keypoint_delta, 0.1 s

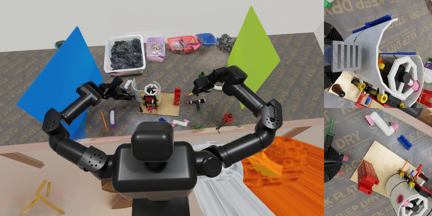R 200 953 654, -41 91 12, -40 -29 87, 0. L -235 1064 705, 63 71 31, 45 0 -89, 34. Camera 1178, -1 87 49, 100 1 0

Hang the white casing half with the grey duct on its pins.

R500500500500500500500500500 L502503498485499532516499471
